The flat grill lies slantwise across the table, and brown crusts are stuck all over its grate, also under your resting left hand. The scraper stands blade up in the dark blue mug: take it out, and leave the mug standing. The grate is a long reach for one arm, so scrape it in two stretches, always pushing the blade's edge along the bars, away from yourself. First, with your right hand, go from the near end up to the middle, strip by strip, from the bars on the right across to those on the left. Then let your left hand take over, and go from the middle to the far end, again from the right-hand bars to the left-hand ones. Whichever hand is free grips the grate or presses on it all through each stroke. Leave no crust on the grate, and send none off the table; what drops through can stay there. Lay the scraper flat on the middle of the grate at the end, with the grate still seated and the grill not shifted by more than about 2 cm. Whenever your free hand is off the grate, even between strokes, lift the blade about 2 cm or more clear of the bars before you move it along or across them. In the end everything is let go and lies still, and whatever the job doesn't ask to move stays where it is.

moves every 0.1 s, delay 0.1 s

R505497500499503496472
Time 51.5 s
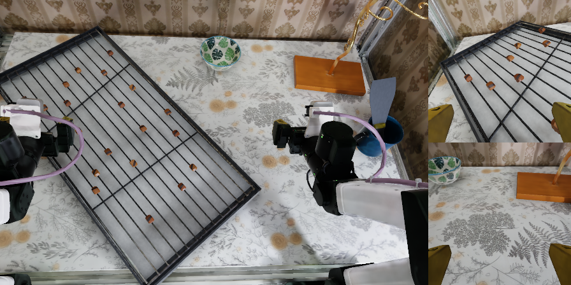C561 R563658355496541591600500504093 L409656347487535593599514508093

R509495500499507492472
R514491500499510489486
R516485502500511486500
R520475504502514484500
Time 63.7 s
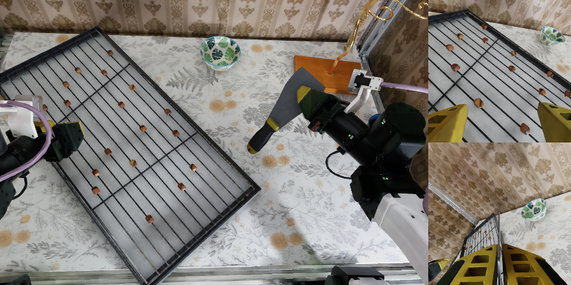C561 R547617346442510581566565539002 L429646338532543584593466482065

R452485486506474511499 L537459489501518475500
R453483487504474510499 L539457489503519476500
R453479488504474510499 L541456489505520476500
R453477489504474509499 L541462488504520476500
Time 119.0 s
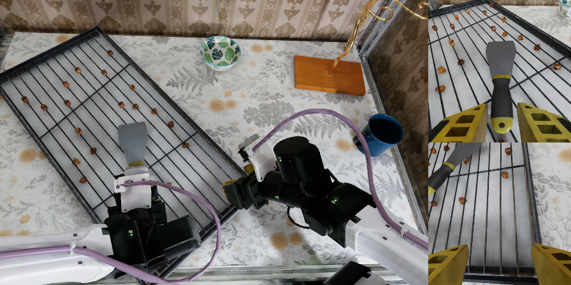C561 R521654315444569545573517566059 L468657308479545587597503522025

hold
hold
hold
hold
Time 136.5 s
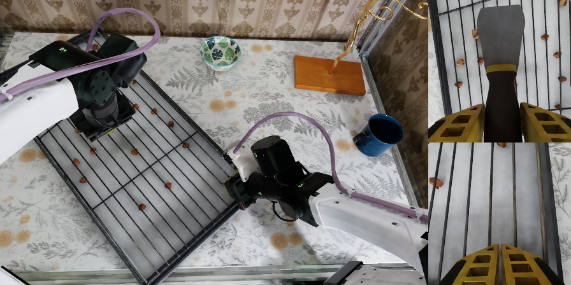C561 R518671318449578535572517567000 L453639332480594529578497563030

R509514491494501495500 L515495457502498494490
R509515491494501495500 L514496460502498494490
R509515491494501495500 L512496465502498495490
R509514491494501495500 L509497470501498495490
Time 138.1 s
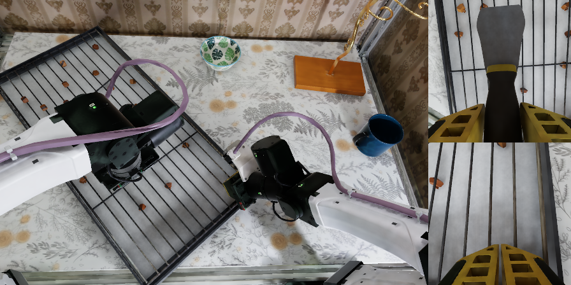C561 R518671318449578535572517567000 L466640311485595528576493565030

R509515491494501495500 L497497492501501497490
R509514491494501495500 L497497492501501497490
R509514491494501495500 L497496493501501497490
R509515491494501495500 L499495496502501497490
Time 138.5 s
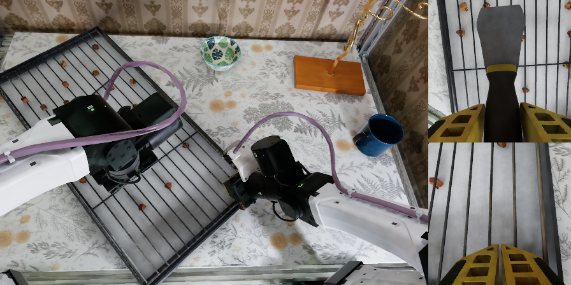C561 R518671318449578535572517567000 L465641309485595528576493565030

R509515491494501495500 L501497498
R509514491494501495500
R509514491494501495500 L502502501
R509514491494501495500 L502501502
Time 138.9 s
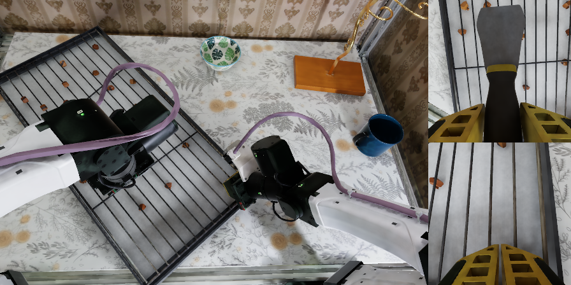C561 R518671318449578535572517567000 L464639308486595529576491564030

R509515491494501495500 L502500503
R509514491494501495500 L502500503
R509514491494501495500 L502500502
R509515491494501495500 L501500502
R509515491494501495500
R509514491494501495500 L503512509495500505490
R509514491494501495500 L505524518490501510490
R509514491494501495500 L505528524489503511490
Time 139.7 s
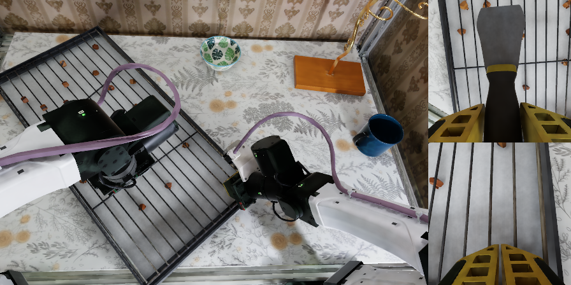C561 R518671318449578535572517567000 L465641309485595528576493565030

R509515491494501495500 L502525527491504509490
R509515491494501495500 L492512529495504504490
R509514491494501495500 L488504535497503500490
R509515491494501495500 L484503540498502499490
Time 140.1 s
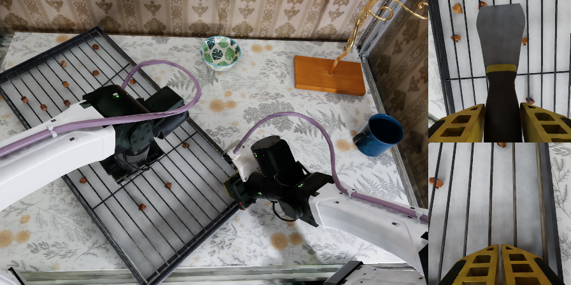C561 R518671318449578535572517567000 L464648316479596520577504564030

R509515491494501495500 L484505541498503499490
R509514491494501495500 L485504537498504500490
R509514491494501495500 L485504534497504500490
R509514491494501495500 L485504533497503500490
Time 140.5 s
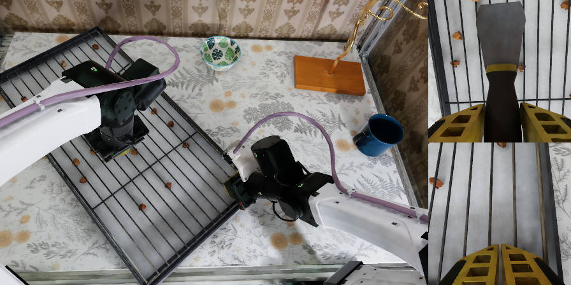C561 R518671318449578535572517567000 L457648327480596519576503565030

R509514491494501495500 L483504532497503500490
R509515491494501495500 L480504534498503500490
R509515491494501495500 L476504537498503500490
R509514491494501495500 L475505539498503500490
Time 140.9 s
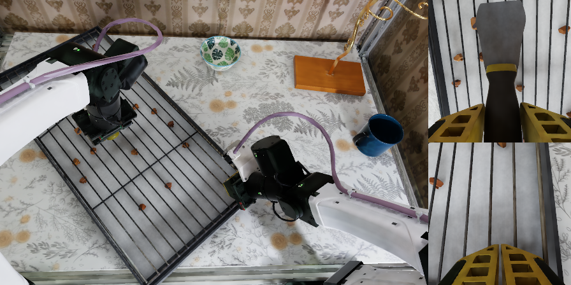C561 R518671318449578535572517567000 L450648336480596518575504566030

R509514491494501495500 L474506540498503501490
R509514491494501495500 L474506539498504501490
R509515491494501495500 L474507537498504501490
R509514491494501495500 L472507536499505501490
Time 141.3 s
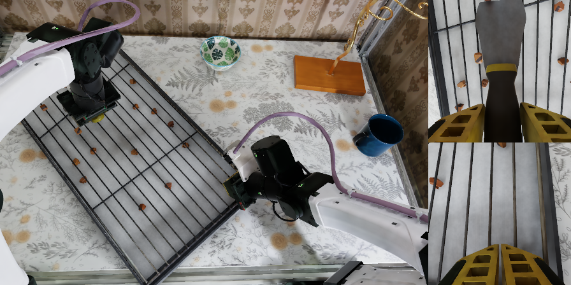C561 R518671318449578535572517567000 L440649347479596517575504566030

R509514491494501495500 L470508537499505502490
R509515491494501495500 L472508536499505502490
R509514491494501495500 L472509538500505502490
R509514491494501495500 L471510537500505502490
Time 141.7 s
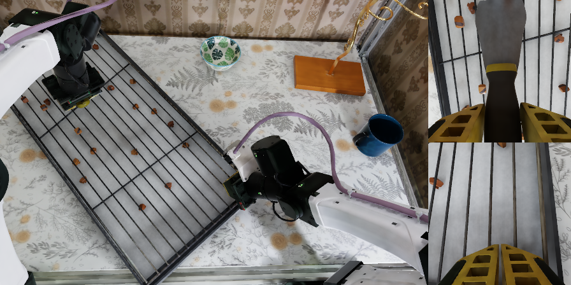C561 R518671318449578535572517567000 L431649356479596518576505565030

R509514491494501495500 L470510535500505502490
R509515491494501495500 L468511536500505502490
R509515491494501495500 L468511536501505502490
R509514491494501495500 L469511534501505502490
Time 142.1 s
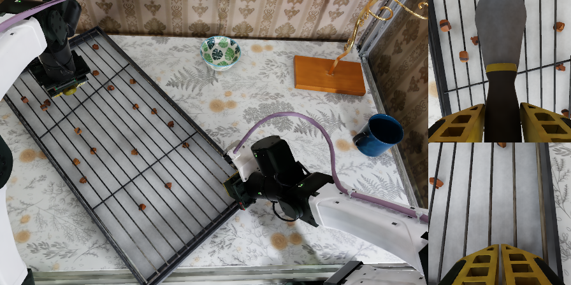C561 R518671318449578535572517567000 L421650366477595520577505563030

R509514491494501495500 L475502529503503501490
R509515491494501495500 L480493526506501501490
R509514491494501495500 L483483525509499500490
R509514491494501495500 L484478526511498500490
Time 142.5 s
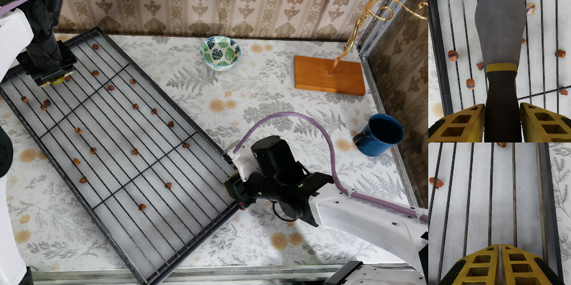C561 R518671318449578535572517567000 L413649372476594523577504563030

R509514491494501495500 L495481511508497498490
R509514491494501495500 L507487494505498498490
R509514491494501495500 L518489481503498497490
R509515491494501495500 L523482473504497496490
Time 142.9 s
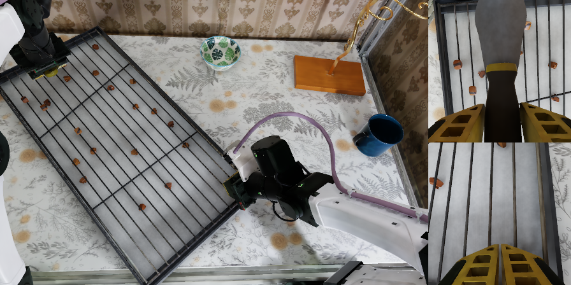C561 R518671318449578535572517567000 L411647372476594526576502565030

R509514491494501495500 L528474474507498495490
R509514491494501495500 L528474473507498495490
R509514491494501495500 L525479471506498495490
R509514491494501495500 L524486470504498496490
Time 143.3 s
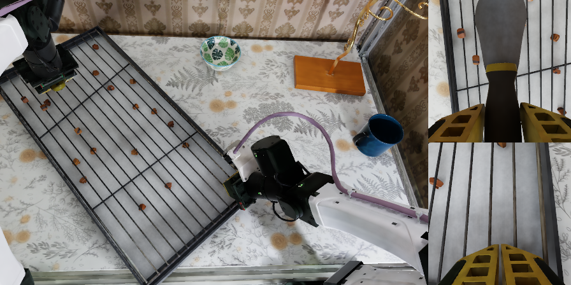C561 R518671318449578535572517567000 L420643361478594525575500566030

R509514491494501495500 L524489468502498496490
R509515491494501495500 L522490473502498496490
R509514491494501495500 L520490474502497496490
R509514491494501495500 L517492472501497496490
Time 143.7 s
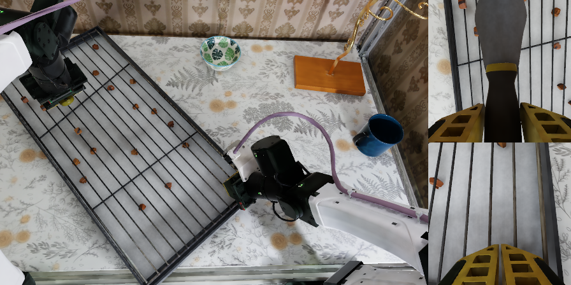C561 R518671318449578535572517567000 L427641350480595525575499566030

R509515491494501495500 L518493466499497496490
R509515491494501495500 L520494462498498497490
R509515491494501495500 L522494459498498497490
R509514491494501495500 L522496456497498497490
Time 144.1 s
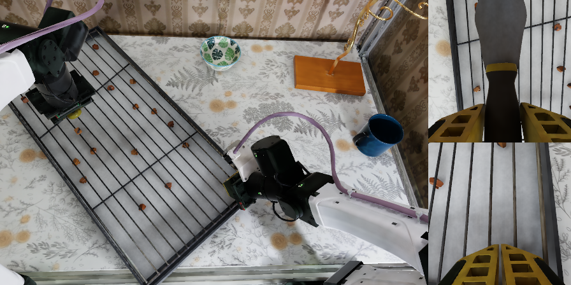C561 R518671318449578535572517567000 L434640341482595525575497566030

R509514491494501495500 L520496456497497497490
R509514491494501495500 L520497456497497497490
R509514491494501495500 L520498457497497497490
R509514491494501495500 L520499458497497497490
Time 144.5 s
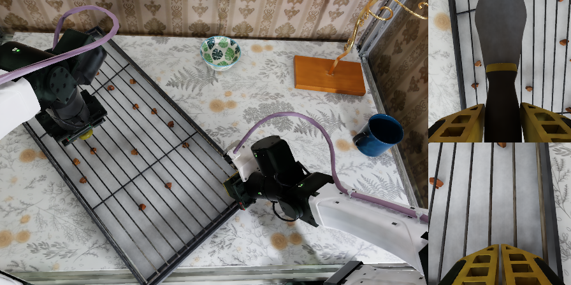C561 R518671318449578535572517567000 L442639329485596524575495566030

R509514491494501495500 L520500458497497497490
R509514491494501495500 L520501458496497498490
R509514491494501495500 L518501460496497498490
R509514491494501495500 L511501470497496499490
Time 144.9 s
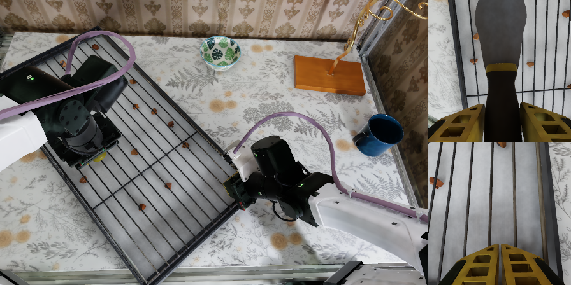C561 R518671318449578535572517567000 L450640317488596524576493565030

R509514491494501495500 L507502474497496499490
R509514491494501495500 L505502476497497500490
R509514491494501495500 L506502476497498500490
R509514491494501495500 L505501478497498500490
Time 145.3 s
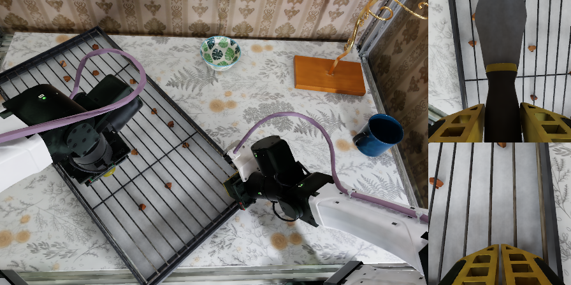C561 R518671318449578535572517567000 L455640311490597523575492566030

R509514491494501495500 L502501481497498500490
R509515491494501495500 L500501483497498501490
R509514491494501495500 L499501484497499501490
R509514491494501495500 L500501485497499501490
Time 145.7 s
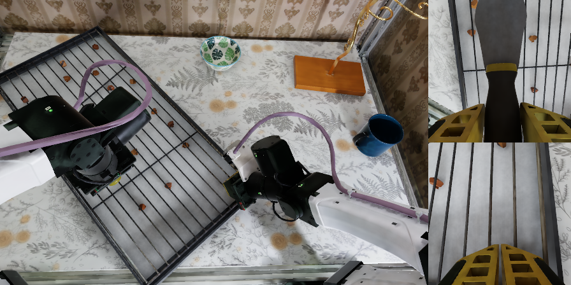C561 R518671318449578535572517567000 L458641307491597524574491566030

R509514491494501495500 L499501485497499501490
R509514491494501495500 L499501486497499501490
R509515491494501495500 L498500488497499502490
R509514491494501495500 L496500490497499502490
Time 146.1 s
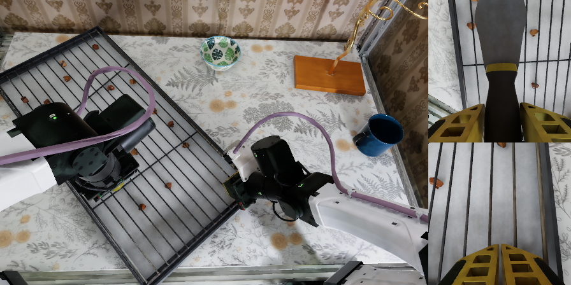C561 R518671318449578535572517567000 L459641305492597523574490566030

R509514491494501495500 L495499492497500502490
R509515491494501495500 L494499492497500502490
R509514491494501495500 L494499492497500502490
R509514491494501495500 L494500492497500502490
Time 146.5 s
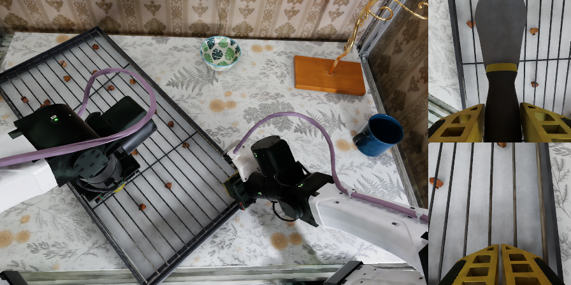C561 R518671318449578535572517567000 L460641304492597523574490567030

R509514491494501495500 L495499493497500502490
R509514491494501495500 L497500495
R509515491494501495500 L499500497
R509514491494501495500
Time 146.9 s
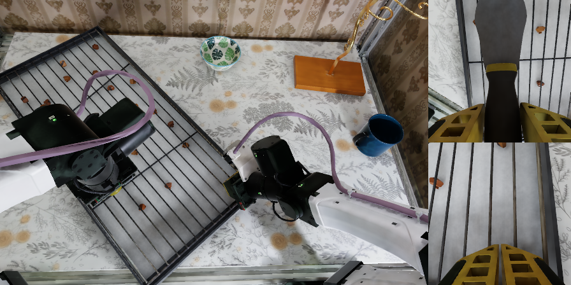C561 R518671318449578535572517567000 L458641303490597521574493567030

R509514491494501495500
R509514491494501495500
R509514491494501495500 L501499502
R509514491494501495500 L501499502
R509514491494501495500 L501499502
R509514491494501495500 L501499502
R509514491494501495500 L501499502
R509514491494501495500 L501499502
R509514491494501495500 L501499502
R509514491494501495500 L501499502
R509514491494501495500
R509514491494501495500
R509514491494501495500
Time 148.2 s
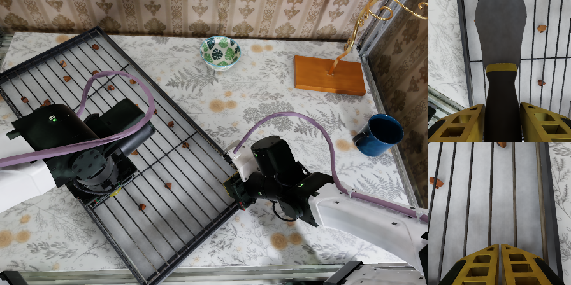C561 R518671318449578535572517567000 L458641302490597520574494567030

R509514491494501495500
R509515491494501495500
R509515491494501495500
R509514491494501495500 L499507502498502503490
R509514491494501495500 L497514503495504506490
R509515491494501495500 L496520504493506509490
R509514491494501495500 L494523505492507511490
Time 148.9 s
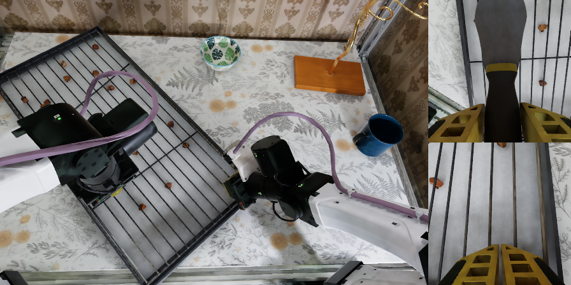C561 R518671318449578535572517567000 L459643303488598518575497566030

R509514491494501495500 L494520513494506508490
R509514491494501495500 L495517521496505505490
R509515491494501495500 L490510531500503502490
R509514491494501495500 L486507536501503501490
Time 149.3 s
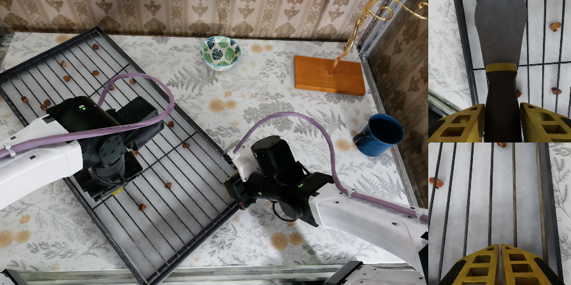C561 R518671318449578535572517567000 L457648306482598512578507562030

R509514491494501495500 L483506539502503500490
R509515491494501495500 L483505540503504500490
R509514491494501495500 L479505539503504500490
R509514491494501495500 L475505539503504500490
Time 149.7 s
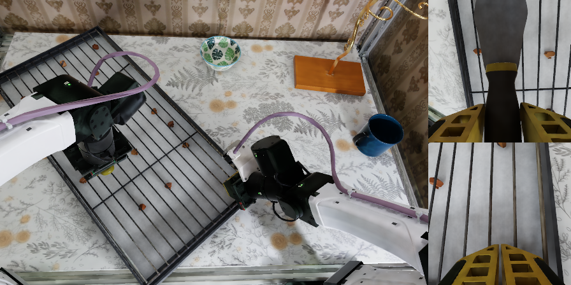C561 R518671318449578535572517567000 L450649316482598512577506563030

R509514491494501495500 L473505538502504501490
R509514491494501495500 L471506539502504502490
R509514491494501495500 L471506540503504502490
R509514491494501495500 L471507538503503502490
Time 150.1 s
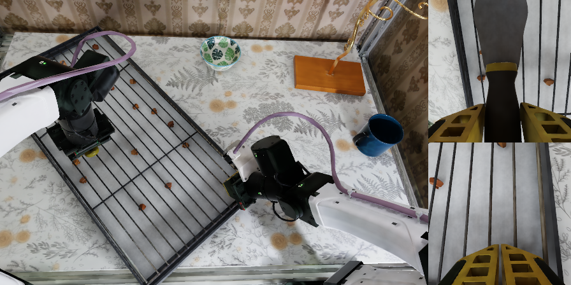C561 R518671318449578535572517567000 L441649326482598512577506563030

R509515491494501495500 L470507538503503502490
R509514491494501495500 L469507538503504502490
R509515491494501495500 L470507537502504502490
R509515491494501495500 L469508537502504503490
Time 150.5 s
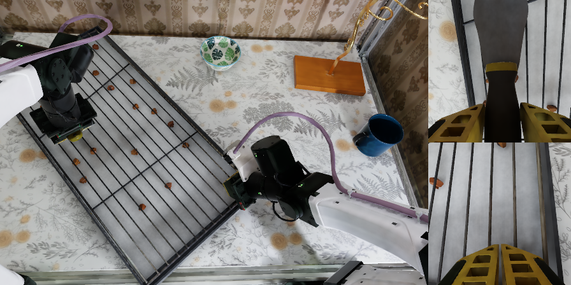C561 R518671318449578535572517567000 L430650336481597512577507564030

R509514491494501495500 L469508537503504503490
R509514491494501495500 L470509536503503503490
R509515491494501495500 L467509537503503503490
R509514491494501495500 L467510538503503503490
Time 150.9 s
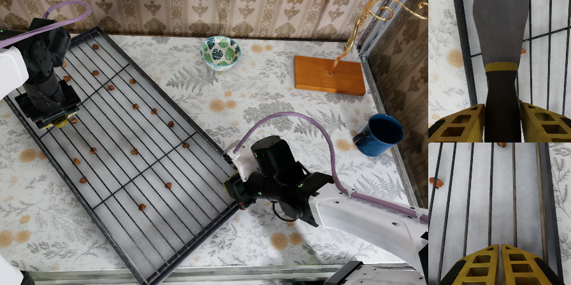C561 R518671318449578535572517567000 L420651345480597513577508563030

R509514491494501495500 L468510535503503503490
R509515491494501495500 L466510535503503503490
R509514491494501495500 L465510535503503503490
R509515491494501495500 L466510535503502503490
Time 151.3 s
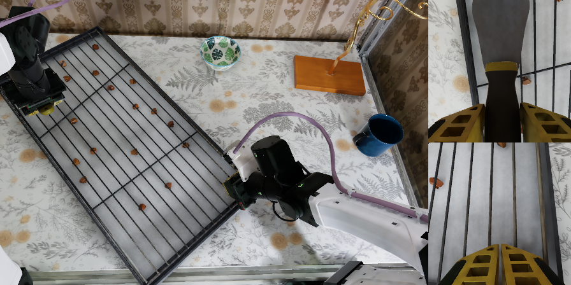C561 R518671318449578535572517567000 L410653353478597514577508563030

R509514491494501495500 L472500532506500503490
R509514491494501495500 L477489529509499503490
R509514491494501495500 L480480529513498503490
R509514491494501495500 L480475533516497503490
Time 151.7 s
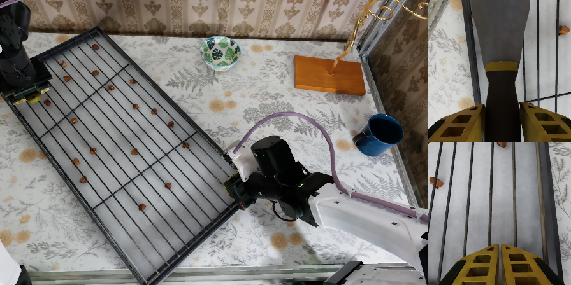C561 R518671318449578535572517567000 L402651361477596518577507564030

R509515491494501495500 L497482521516499505490
R509515491494501495500 L514488510516502507490
R509514491494501495500 L527494497514503508490
R509514491494501495500 L536490491515504508490
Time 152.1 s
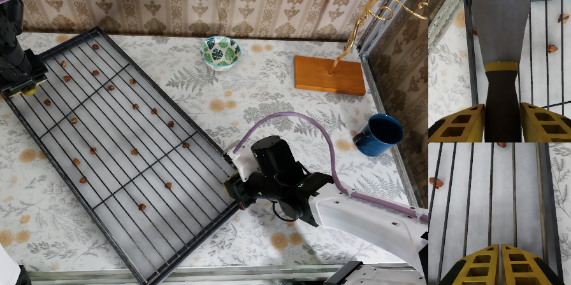C561 R518671318449578535572517567000 L402650363474593525577504564030

R509515491494501495500 L536486495517503507490
R509515491494501495500 L532487495517502507490
R509514491494501495500 L529491495517501507490
R509514491494501495500 L530494494516502506490
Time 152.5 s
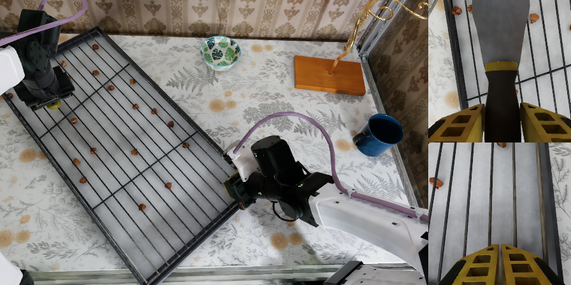C561 R518671318449578535572517567000 L416651356472591532582505557030

R509515491494501495500 L531495493515502506490
R509514491494501495500 L532493494516502505490
R509514491494501495500 L532493493516502505490
R509514491494501495500 L532494492516502505490
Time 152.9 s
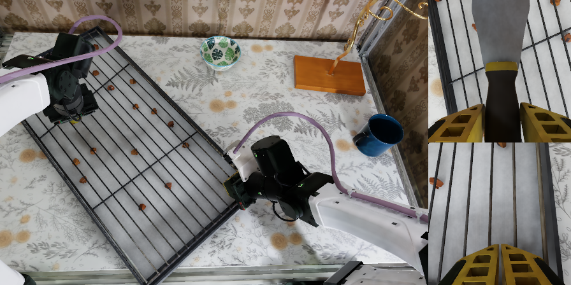C561 R518671318449578535572517567000 L428655350470588538586507551030

R509514491494501495500 L532495492515503505490
R509515491494501495500 L532496491515503505490
R509515491494501495500 L526494494514502504490
R509514491494501495500 L524495494514501503490
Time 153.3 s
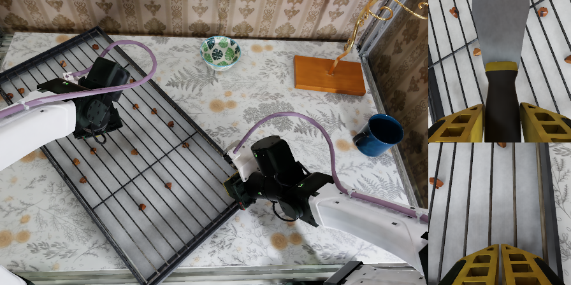C561 R518671318449578535572517567000 L440658344470585544590510543030

R509515491494501495500 L524496495514501503490
R509514491494501495500 L521504496513501503490
R509514491494501495500 L516509498511500503490
R509514491494501495500 L509512501510499502490
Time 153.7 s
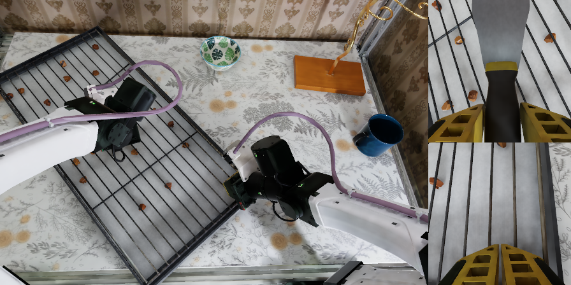C561 R518671318449578535572517567000 L450660340470582549592511537030

R509514491494501495500 L504512504508498502490
R509514491494501495500 L501514502506498502490
R509514491494501495500 L500515501505498502490
R509514491494501495500 L499515499504498502490
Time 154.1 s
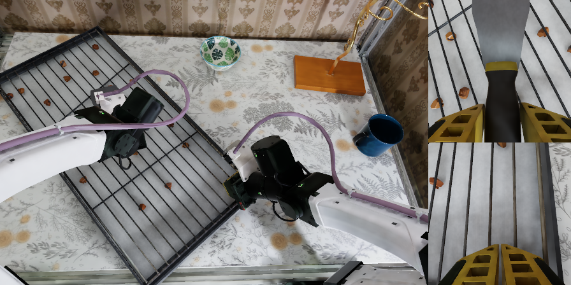C561 R518671318449578535572517567000 L452663340470580552592510537030

R509514491494501495500 L498515499504498501490
R509514491494501495500 L498514500504498501490
R509515491494501495500 L498514499503499501490
R509514491494501495500 L499514499503499501490
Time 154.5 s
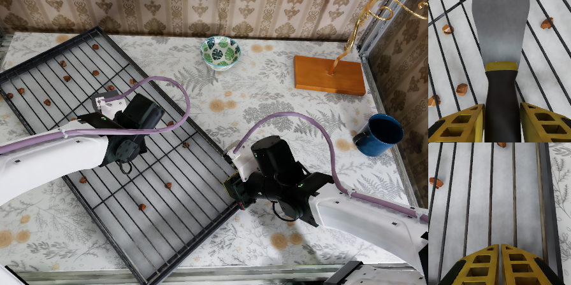C561 R518671318449578535572517567000 L452665338470581551592511537030

R509515491494501495500 L500512500503499501490
R509514491494501495500 L500510500503499501490
R509514491494501495500 L500508501504499500490
R509515491494501495500 L500508502504499500490
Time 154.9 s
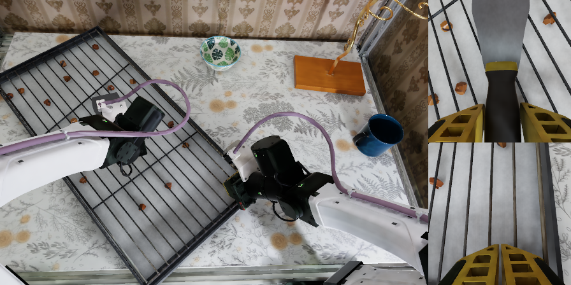C561 R518671318449578535572517567000 L452667338470581551592512536030

R509514491494501495500 L500507501504499500490
R509514491494501495500 L500506502504499500490
R509515491494501495500 L500505502503499501490
R509514491494501495500 L499503503503499501490
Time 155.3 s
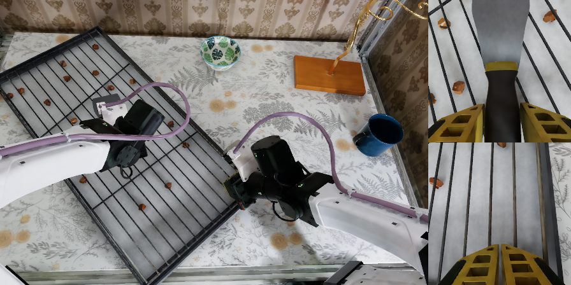C561 R518671318449578535572517567000 L452668337471580552593510536030

R509514491494501495500 L499501502
R509514491494501495500 L498500501
R509515491494501495500
R509515491494501495500
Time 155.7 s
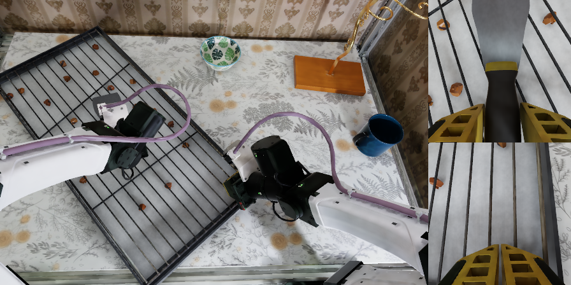C561 R518671318449578535572517567000 L452669338470579553592510537030

R509514491494501495500
R509514491494501495500
R509514491494501495500
R509515491494501495500 L500500499499500500521
R509515491494501495500 L500500499499500500521
